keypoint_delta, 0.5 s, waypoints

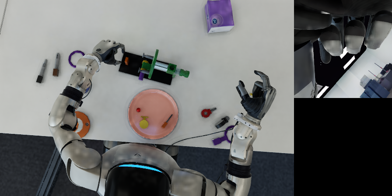R 286 631 133, -45 21 87, -69 53 -49, 38, tips -14 -72 126, -14 -123 125, -1 -82 78, 13 -84 74, 29 -88 66. L -98 835 257, 68 71 -18, 26 -1 97, 32, tips 20 67 134, 18 112 133, 20 80 83, 32 82 74, 44 86 63. Camera 899, 0 99 12, 100 0 0

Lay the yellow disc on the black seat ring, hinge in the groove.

R500500500503498502497503498t500500500i500500500r500500500 L518519496499500493501499502t500501500i500499500m500500500
